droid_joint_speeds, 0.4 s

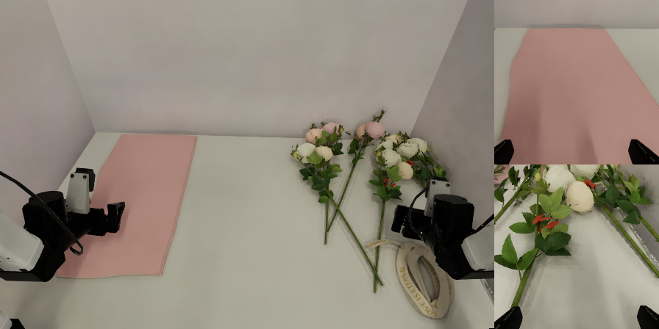R joints 3 97 20 48 12 9, 377 -416 58, 86 -17 -49, -21 -98 -3, 93. L joints -1 97 16 60 8 0, 375 370 78, 91 -16 -37, -15 -99 5, 93. Camera -156 16 691, 75 0 -66, 1 -100 1

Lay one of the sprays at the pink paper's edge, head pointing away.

[0.07, -0.55, 0.18, -0.96, -0.28, -0.03, 0.22, 0.00, 0.00, 0.00, 0.00, 0.00, 0.00, 0.00]
